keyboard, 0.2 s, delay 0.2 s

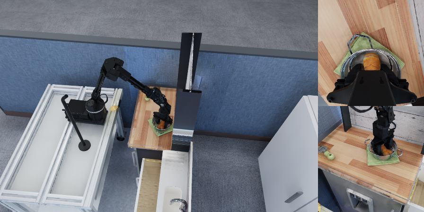R 21 1002 687, -1 100 0, 88 1 -47, 36. Camera 1028, 0 78 62, 100 0 0

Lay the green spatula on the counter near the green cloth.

> a9 r9 w22 l1 z6
